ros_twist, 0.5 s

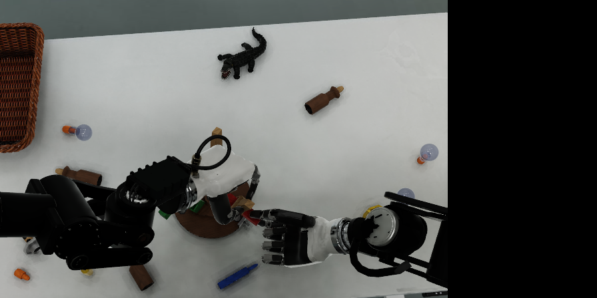R 314 -55 92, 71 70 -1, -2 1 -100, 13, tips -66 120 166, -74 160 184, -68 118 134, -87 121 123, -107 124 112. L 325 -46 129, -38 -44 -81, 77 -63 -2, 12, tips 29 118 189, 31 168 199, 38 127 148, 59 132 142, 80 136 135. Camera 102 10 931, 37 -3 -93, -9 -100 0

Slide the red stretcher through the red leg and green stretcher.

right_twist: {linear: {x: 0.001, y: 0.000, z: 0.002}, angular: {x: 0.00, y: 0.00, z: 0.00}}
right_gripper: {position: 0.020}
right_thumb: {thumb_x: 0.000, thumb_y: 0.000, thumb_z: 0.000}
right_index: {index_x: 0.000, index_y: 0.002, index_z: 0.000}
right_middle: {middle_x: 0.000, middle_y: 0.000, middle_z: 0.000}
right_ring: {ring_x: 0.000, ring_y: 0.000, ring_z: 0.000}
right_little: {little_x: 0.000, little_y: 0.000, little_z: 0.000}
left_twist: {linear: {x: -0.001, y: 0.002, z: 0.001}, angular: {x: 0.01, y: 0.00, z: 0.00}}
left_gripper: {position: 0.023}
left_thumb: {thumb_x: 0.000, thumb_y: 0.000, thumb_z: 0.000}
left_index: {index_x: 0.000, index_y: 0.005, index_z: 0.001}
left_middle: {middle_x: 0.000, middle_y: 0.000, middle_z: 0.000}
left_ring: {ring_x: 0.000, ring_y: 0.000, ring_z: 0.000}
left_little: {little_x: 0.000, little_y: 0.000, little_z: 0.000}
